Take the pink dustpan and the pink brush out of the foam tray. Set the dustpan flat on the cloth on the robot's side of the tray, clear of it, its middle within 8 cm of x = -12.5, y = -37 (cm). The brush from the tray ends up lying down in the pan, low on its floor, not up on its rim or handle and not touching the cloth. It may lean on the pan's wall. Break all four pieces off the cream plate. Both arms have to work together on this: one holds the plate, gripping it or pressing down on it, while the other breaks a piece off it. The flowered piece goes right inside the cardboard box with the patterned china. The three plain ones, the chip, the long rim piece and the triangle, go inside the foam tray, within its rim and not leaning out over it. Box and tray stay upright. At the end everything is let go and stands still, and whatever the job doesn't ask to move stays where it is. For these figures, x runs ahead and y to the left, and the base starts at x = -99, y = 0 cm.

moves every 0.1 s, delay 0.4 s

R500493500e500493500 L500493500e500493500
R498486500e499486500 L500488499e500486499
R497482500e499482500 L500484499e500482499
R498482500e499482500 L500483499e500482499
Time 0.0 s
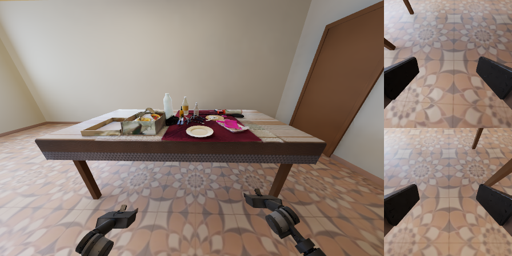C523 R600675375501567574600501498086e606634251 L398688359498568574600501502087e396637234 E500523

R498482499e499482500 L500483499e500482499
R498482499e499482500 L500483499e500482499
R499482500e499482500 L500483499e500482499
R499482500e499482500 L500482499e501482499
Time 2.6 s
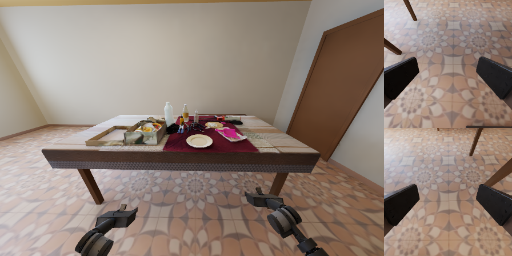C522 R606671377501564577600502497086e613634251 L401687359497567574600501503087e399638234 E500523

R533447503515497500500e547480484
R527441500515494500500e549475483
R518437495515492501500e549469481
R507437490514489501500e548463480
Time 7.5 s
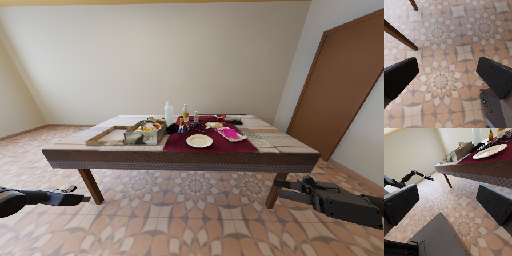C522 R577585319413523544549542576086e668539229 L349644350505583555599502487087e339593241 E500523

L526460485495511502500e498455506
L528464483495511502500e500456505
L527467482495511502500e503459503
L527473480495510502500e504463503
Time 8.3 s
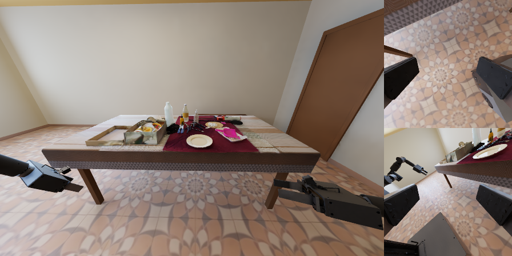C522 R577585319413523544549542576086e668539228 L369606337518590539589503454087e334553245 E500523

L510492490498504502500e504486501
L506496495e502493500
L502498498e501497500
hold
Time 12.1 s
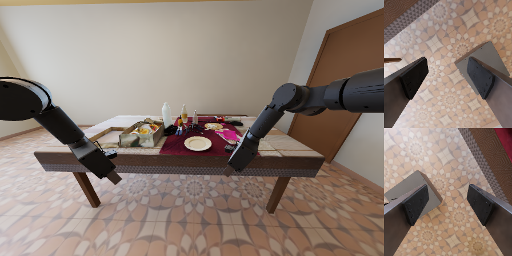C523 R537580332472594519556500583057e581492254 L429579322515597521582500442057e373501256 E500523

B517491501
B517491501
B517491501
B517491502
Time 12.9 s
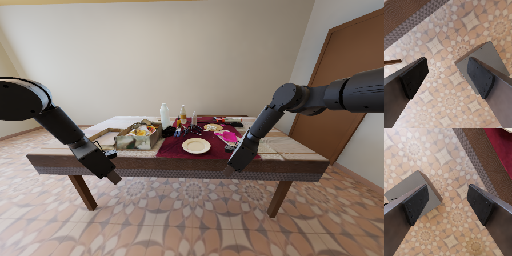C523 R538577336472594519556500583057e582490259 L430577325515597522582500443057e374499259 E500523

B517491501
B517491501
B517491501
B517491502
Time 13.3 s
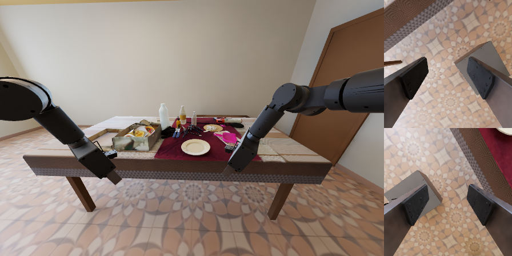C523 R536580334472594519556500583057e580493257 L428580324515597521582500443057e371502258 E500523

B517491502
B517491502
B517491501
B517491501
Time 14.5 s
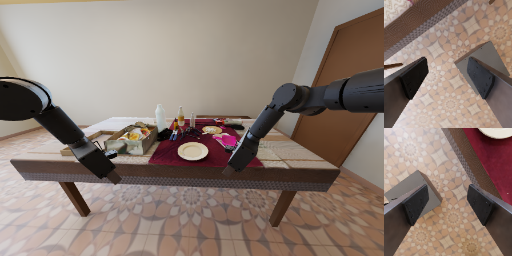C524 R535581335472594519556500583057e579494258 L427581325515597521582500443057e371503260 E500523

B517491502
B517491502
B517490501
B517490501
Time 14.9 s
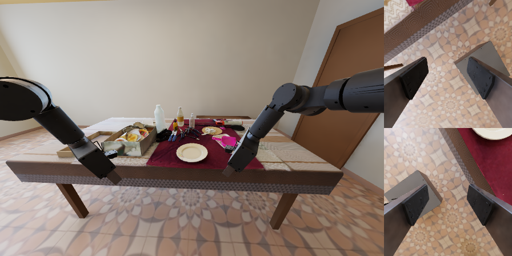C524 R537582330472594519556500583057e581494253 L429582320515597521582500443057e372503254 E500523

B517490501
B517491502
B517491502
B517491502
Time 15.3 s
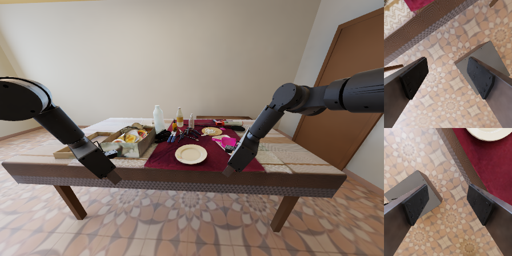C522 R536578338472594519557500582057e578491260 L427578329515597521581500442057e370500264 E500523

B517491501
B517491501
B517491501
B517491502
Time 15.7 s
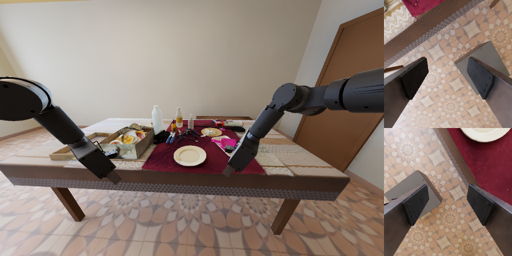C523 R539580340472594519556500583057e583492263 L431579330515597521582500443057e374501264 E500523

B517490502
B517490502
B517490501
B517491501
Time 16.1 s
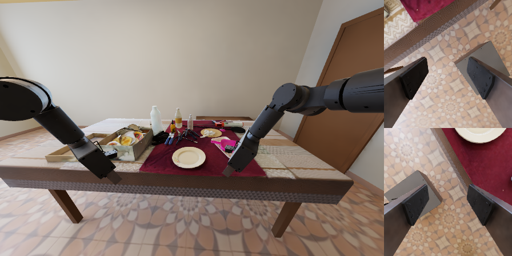C522 R537580333472594519556500583057e582493256 L429580323515597522582500443057e373502257 E500523

B517491501
B517491502
B517491502
B517491502
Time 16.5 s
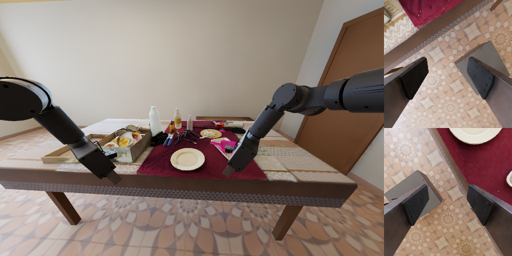C523 R535580335472594519556500583057e578492258 L426579325515597521582500442057e370501260 E500523

B517491501
B517491501
B517490501
B517490502
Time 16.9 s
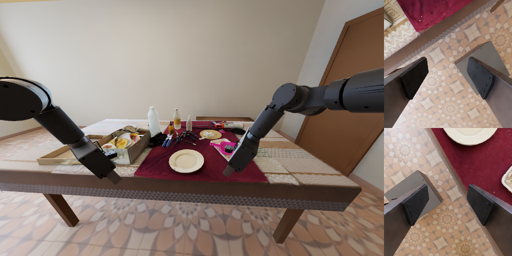C523 R537582336472594519555500583057e582494259 L429581324514597522583500444057e373503258 E500523

B517490502
B517491501
B517491502
B517491502
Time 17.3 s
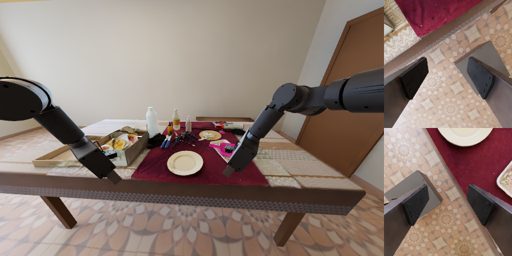C524 R538581332472594519556500583057e582493254 L430580322515597521582500442057e373502256 E500523

B517491501
B517491501
B517491501
B517490502
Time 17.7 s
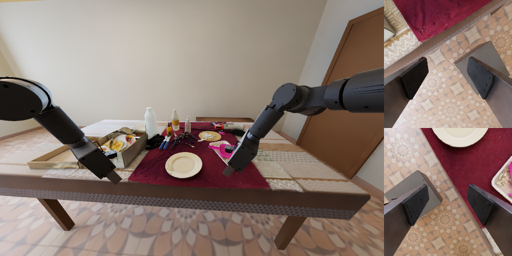C522 R537579336472594519555500583057e581492260 L428579325515597522582500443057e373501259 E500523

B517490502
B517490502
B517491501
B517491501
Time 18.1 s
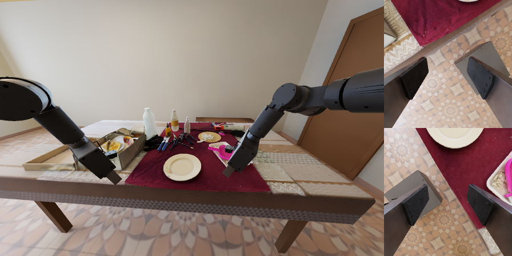C523 R538582334472594519556500583057e581495257 L429582324515597521582500442057e373504259 E500523

B517491501
B517491502
B517491502
B517491502
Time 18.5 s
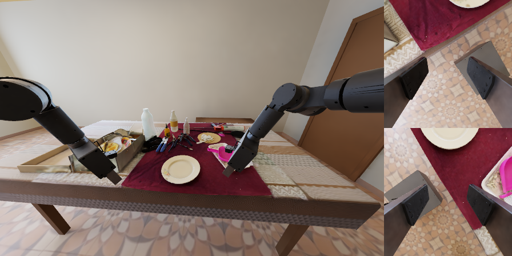C524 R537584334472594518555500584057e582497257 L429584322514597522583500444057e374506255 E500523

B517490501
B517490501
B517490501
B517491502
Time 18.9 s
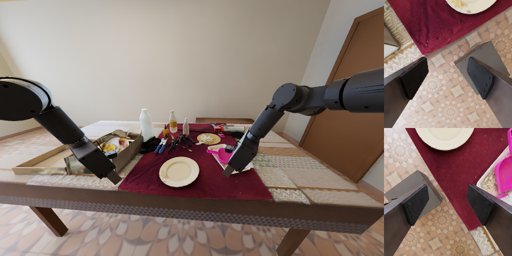C523 R537580333472594519556500583057e581492256 L429579324515597521582500442057e372501258 E500523

B517491502
B517491502
B517491501
B517491501
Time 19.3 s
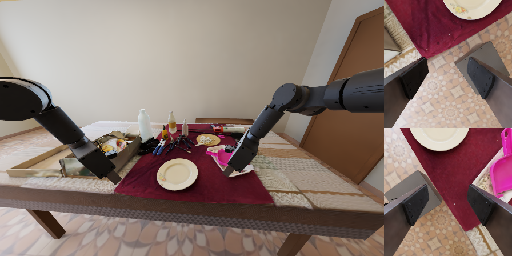C523 R536580335472594519555500583057e580493258 L428580324515597522582500443057e372502258 E500523

B517491501
B517490501
B517490502
B517490502
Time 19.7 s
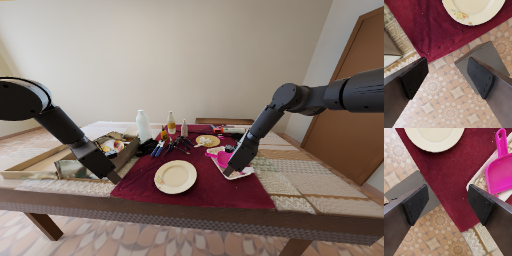C523 R537581336472594519555500583057e582493259 L429581325515597522582500443057e373502259 E500523

B517491502
B517491501
B517491501
B517491501
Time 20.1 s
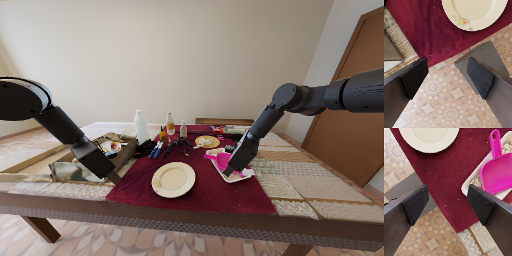C523 R540581331472594519555500583057e584493254 L432580320515597522582500443057e376502254 E500523

B517491501
B517491502
B517490502
B517490502
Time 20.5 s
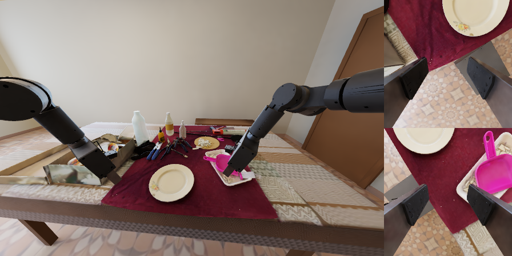C523 R539581336472594519556500583057e583493259 L431580325515597522582500443057e375502259 E500523

B517490501
B517491501
B517491501
B517491502
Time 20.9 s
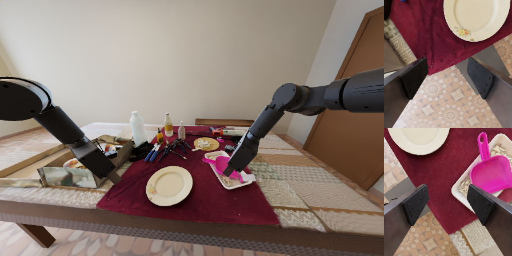C523 R536583334472594519556500583057e580495257 L428582324515597521582500443057e372504258 E500523

B517491502
B517491502
B517491502
B517490501
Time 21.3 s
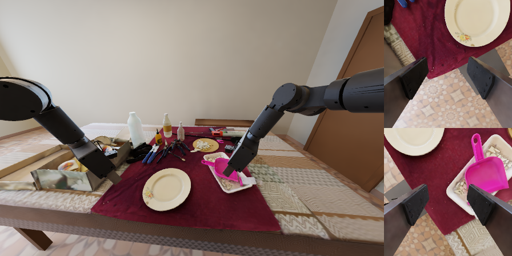C523 R535577337472594519556500583057e579489260 L427576327515597521582500443057e371498261 E500523

B517490501
B517490501
B517491501
B517491502
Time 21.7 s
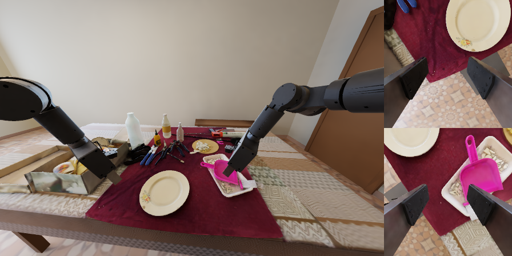C523 R535580337472594519556500583057e579492260 L427579327515597521582500443057e371501262 E500523

B517491502
B517491502
B517490501
B517491501
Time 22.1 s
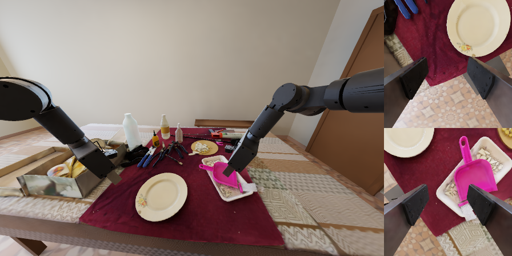C522 R537581334472594519556500583057e581493257 L429580324515597521582500442057e372502259 E500523

B512493501
B508495501
hold
hold
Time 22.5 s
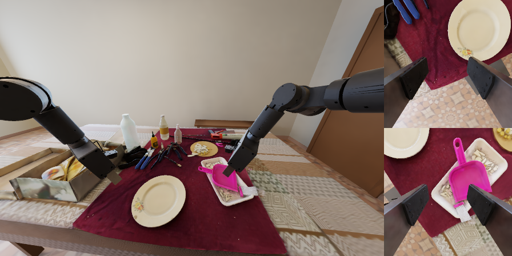C523 R538586336472594519556500583057e582498259 L430585326515597521582500443057e373507260 E500523

hold
hold
E543630
E543630
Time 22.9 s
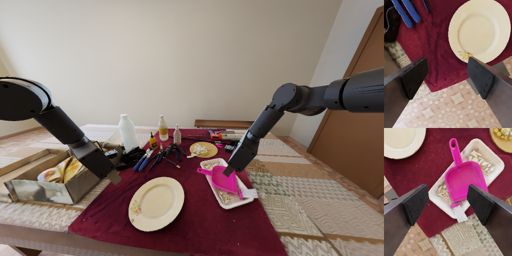C523 R536581336472594519558500582057e578493258 L428580328515597521581500441057e370502263 E502528

E517587
E501525
hold
hold
B504496500
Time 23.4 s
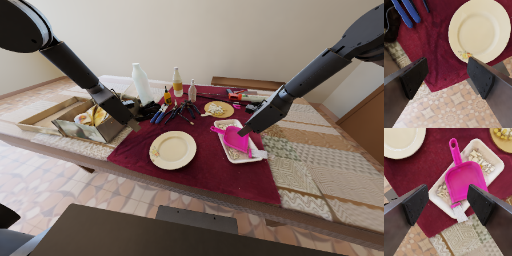C544 R551572323475594523567500574057e583485241 L442572328518597519573500432057e377494271 E508544

B508493500
B511490500
B513487500
B510490500
B507493500
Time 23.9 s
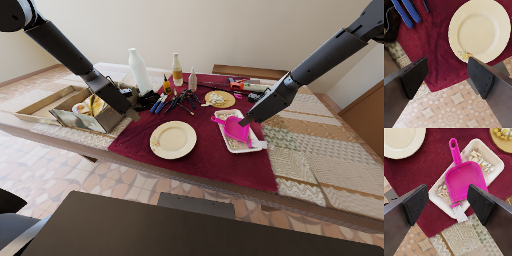C549 R551571323475594523567500574057e584483241 L443570329518597519573500431057e378492272 E508549

hold
hold
hold
hold
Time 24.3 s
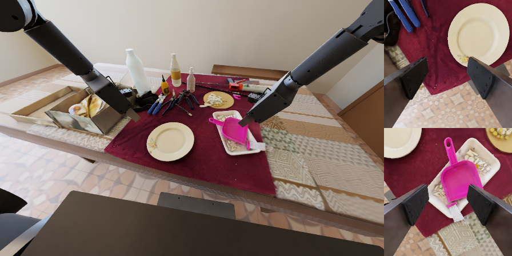C549 R548570325475594522567500574057e580482243 L439569330518597519573500432057e374491272 E508549

R489510513503494499493
R477521525505487497493
R473526527505485496500
R474527527505484496500
R474526527505485496500
R474526527504485496500
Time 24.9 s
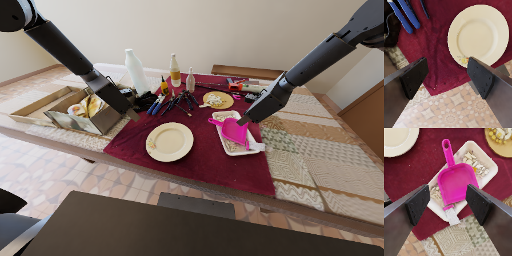C549 R543574330475594524560495580051e578485248 L439569330518597519573500432057e374491272 E508549

R485516515502491498500e500514521
R497504502e505502506
hold
hold
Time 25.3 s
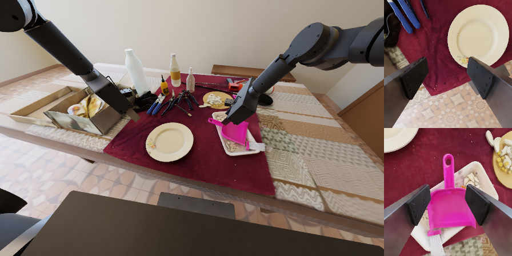C549 R533583341475593525542487590051e575491258 L439569330518597519573500432057e374491272 E508549

hold
hold
R495513503
R490525507
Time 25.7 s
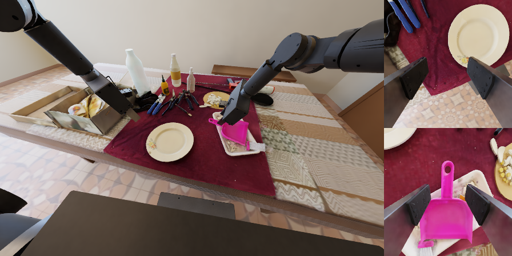C549 R531586343475593525537485592051e574494263 L439569330518597519573500432057e374491272 E508549

R491526507
R494521506
R497511503500501500460
R499503501500501500460
R500500500500500500472e505499502
R500499500500500500477e506499502
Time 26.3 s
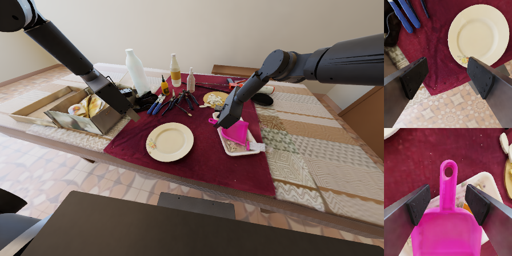C549 R527596345474593525536485592051e572498267 L439569330518597519573500432057e374491272 E508549

R500499500500500500477
R500500500500500500477
hold
hold
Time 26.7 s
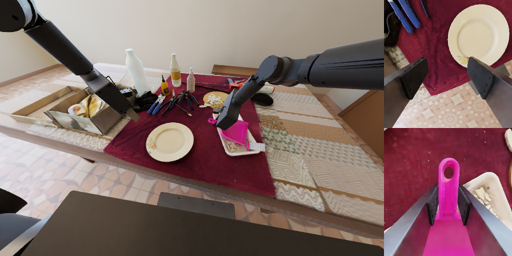C549 R527597345475593525537486592024e572499268 L439569330518597519573500432057e374491272 E508549

hold
hold
R497480501
R494461501
R491466486499498500490
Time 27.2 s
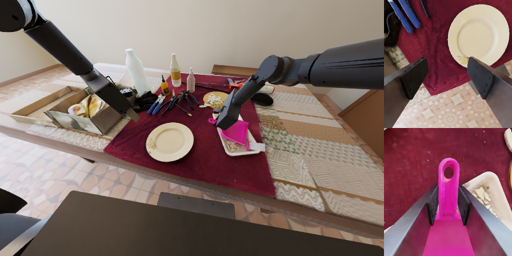C549 R527597346475593525537486592024e573499268 L439569330518597519573500432057e374491272 E508549

R489478470498496500490
R488491453497495500490
R487500440496494500490
R487503436495493499490e509479471
